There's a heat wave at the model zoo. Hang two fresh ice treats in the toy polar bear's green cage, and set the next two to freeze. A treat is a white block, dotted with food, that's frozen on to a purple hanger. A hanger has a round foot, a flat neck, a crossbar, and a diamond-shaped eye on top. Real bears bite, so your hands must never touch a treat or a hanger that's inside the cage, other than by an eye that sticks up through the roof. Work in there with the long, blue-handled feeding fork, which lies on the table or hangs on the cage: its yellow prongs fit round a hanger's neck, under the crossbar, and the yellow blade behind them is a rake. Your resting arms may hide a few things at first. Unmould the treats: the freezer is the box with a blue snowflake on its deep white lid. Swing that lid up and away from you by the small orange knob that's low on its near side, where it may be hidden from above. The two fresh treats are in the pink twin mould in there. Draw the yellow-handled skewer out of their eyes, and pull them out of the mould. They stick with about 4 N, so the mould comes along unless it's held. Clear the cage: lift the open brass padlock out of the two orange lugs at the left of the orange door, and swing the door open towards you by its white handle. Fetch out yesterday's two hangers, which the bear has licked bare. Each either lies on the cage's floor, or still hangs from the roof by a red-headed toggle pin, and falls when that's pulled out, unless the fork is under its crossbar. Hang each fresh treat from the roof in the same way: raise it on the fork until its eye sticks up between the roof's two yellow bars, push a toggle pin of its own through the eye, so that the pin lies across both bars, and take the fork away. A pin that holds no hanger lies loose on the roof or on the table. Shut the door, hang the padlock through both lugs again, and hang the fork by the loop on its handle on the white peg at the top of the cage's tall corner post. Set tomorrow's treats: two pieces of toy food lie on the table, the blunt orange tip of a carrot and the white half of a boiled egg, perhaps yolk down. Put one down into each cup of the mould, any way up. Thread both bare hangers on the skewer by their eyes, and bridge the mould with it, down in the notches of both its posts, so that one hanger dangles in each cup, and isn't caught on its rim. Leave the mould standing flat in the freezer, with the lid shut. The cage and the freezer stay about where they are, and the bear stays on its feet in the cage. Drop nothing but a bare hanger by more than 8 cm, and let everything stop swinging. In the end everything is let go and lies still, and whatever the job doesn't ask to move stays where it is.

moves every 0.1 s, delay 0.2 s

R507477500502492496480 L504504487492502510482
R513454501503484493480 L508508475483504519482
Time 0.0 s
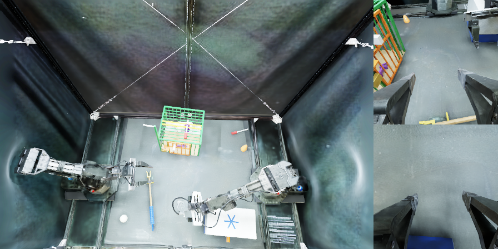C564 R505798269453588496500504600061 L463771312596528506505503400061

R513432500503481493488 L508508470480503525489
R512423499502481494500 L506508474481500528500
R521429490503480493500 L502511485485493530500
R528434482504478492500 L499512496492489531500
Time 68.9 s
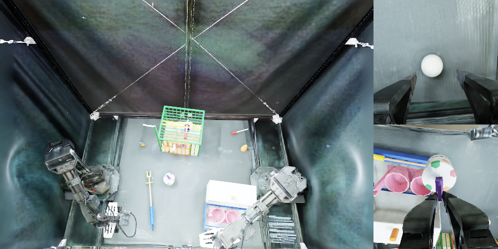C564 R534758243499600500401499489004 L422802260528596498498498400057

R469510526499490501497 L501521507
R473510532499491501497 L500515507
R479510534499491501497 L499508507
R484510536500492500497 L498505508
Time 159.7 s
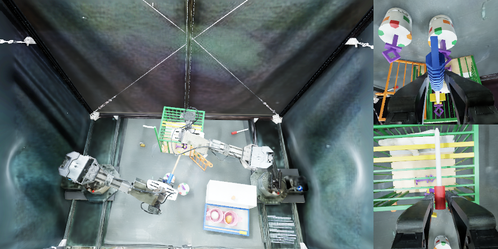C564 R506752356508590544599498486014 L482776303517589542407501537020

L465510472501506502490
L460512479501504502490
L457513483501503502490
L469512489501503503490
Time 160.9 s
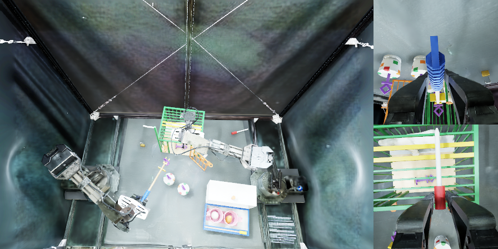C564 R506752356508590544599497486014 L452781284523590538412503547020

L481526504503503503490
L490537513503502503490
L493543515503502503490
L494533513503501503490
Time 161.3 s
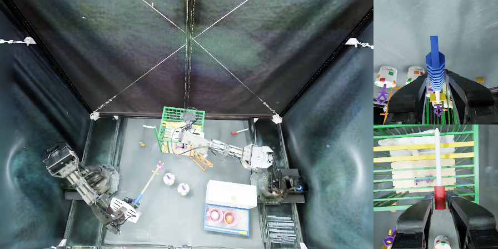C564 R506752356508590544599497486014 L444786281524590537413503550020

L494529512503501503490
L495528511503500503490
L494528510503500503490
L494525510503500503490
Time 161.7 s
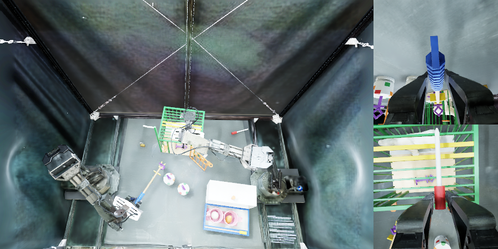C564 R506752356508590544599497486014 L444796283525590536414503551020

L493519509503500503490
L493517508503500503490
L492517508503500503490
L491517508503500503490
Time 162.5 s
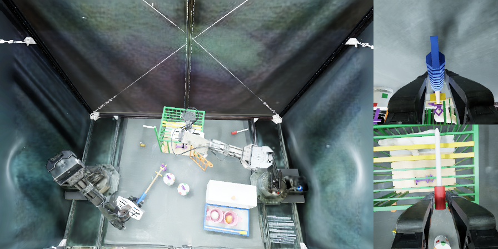C564 R506752356508590544599497486014 L445804284525590536415503552020

L491510508503499503490
L490509508503500503490
L491508508503500503490
L491508507503500503490
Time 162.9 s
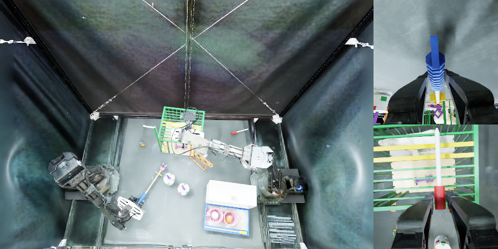C564 R506752356508590544599497486014 L445805284525590536414503551020

L491508507503500503490
L493506505502500503490
L495504503
L497502501
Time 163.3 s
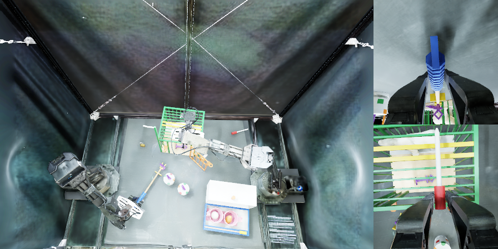C564 R506752356508590544599497486014 L444807285524590538414501551020

hold
hold
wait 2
L499500496
L498500492501500499490
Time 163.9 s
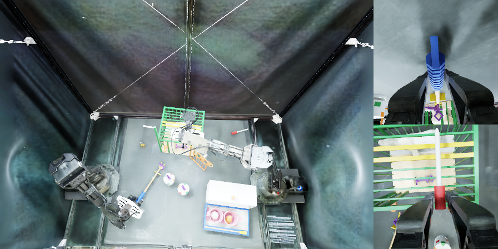C564 R506752356508590544599497486014 L443807286522590538414500551020

L496500489
L498498487
L499498485
L499498484499498498490
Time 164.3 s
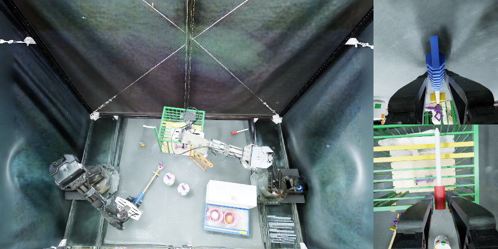C564 R506752356508590544599497486014 L441808285522589540414498552020

L496498481
L494497478
L493490477
L493484476
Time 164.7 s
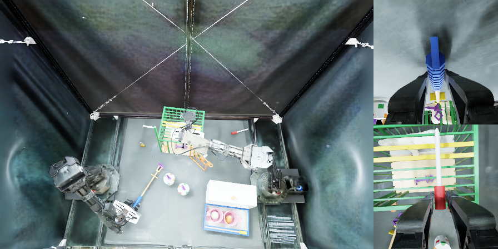C564 R506752356508590544599497486014 L439808280522589540414498551020

L497474469498503498490
L500467461497506498490
L504468459497509499490
L506474463497509499490
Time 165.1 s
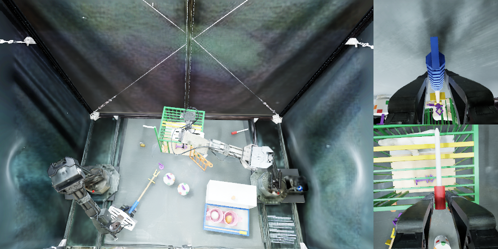C564 R506752356508590544599497486014 L436803272523589540415498553020

L507479469497508499490
L507483473497507499490
L505488481498504499490
L507494491498502499490
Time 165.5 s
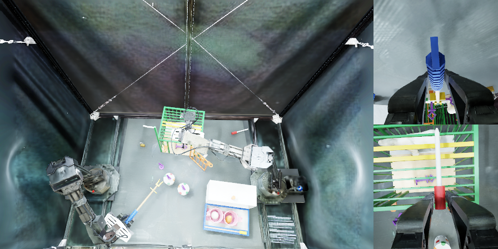C564 R506752356508590544599497486014 L437796262527589537422498562020

L509498499
L510500501
L511500503
L509501505
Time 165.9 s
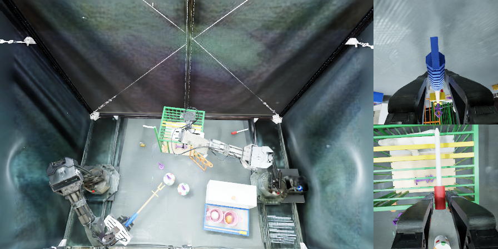C564 R506752356508590544599497486014 L438794260528589535424499565020

L509502506
L508502507
L507501505
L505500503
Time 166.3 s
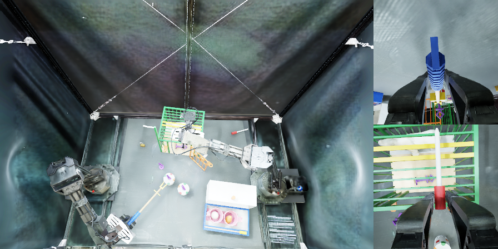C564 R506752356508590544599497486014 L440795261529589535424499565020

L503499501
L503499501
L503498500
L503498500
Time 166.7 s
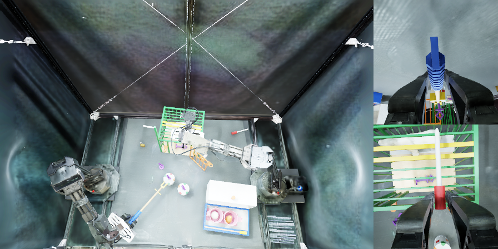C564 R506752356508590544599497486014 L441796262529589535424499565020

L503498500
L502498499
hold
hold
hold
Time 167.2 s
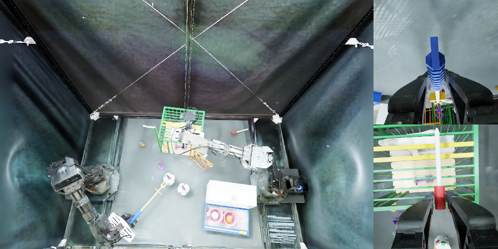C564 R506752356508590544599497486014 L441796262529589535423499564020

L503499504
L506499509
L505499509
L504500509
L504500509
L503500507
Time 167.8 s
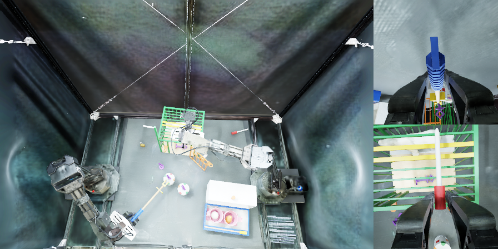C564 R506752356508590544599497486014 L443795264529589534423500564020

L503501507
L503501507
L502501506
L501501505
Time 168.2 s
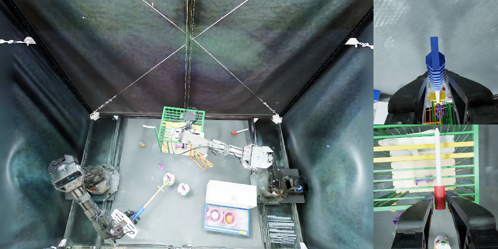C564 R506752356508590544599497486014 L445795266529589534424500564020

L501501504
L501501504
L501500504
L501500505
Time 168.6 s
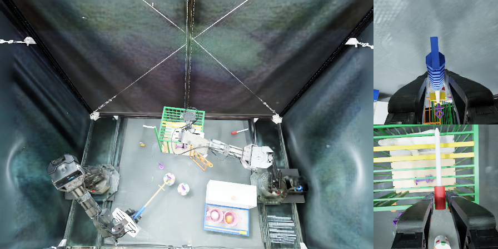C564 R506752356508590544599497486014 L446795267529589534423500564020

L501501505
L501501504
L501501504
L500501504
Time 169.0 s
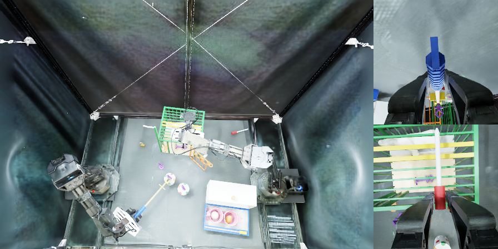C564 R506752356508590544599497486014 L447795268529589534423500564020

L499501503
L499501502
L498500502
L498500502
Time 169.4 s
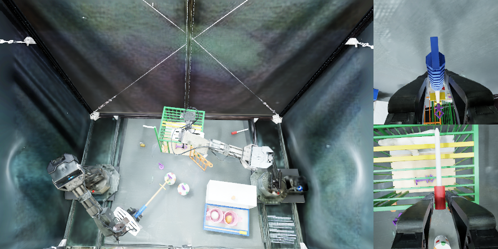C564 R506752356508590544599497486014 L447795269529589534423500564020

L499501502
hold
hold
hold
hold
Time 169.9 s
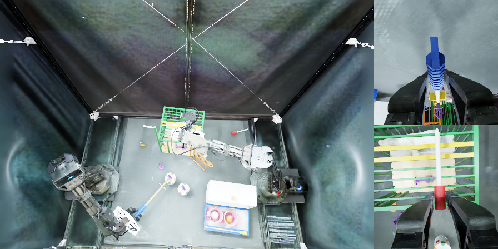C564 R506752356508590544599497486014 L447796269529589535423500564020

L501500502
L502500503
L503500504
L505500505
L505500505
L505500504
L503499503
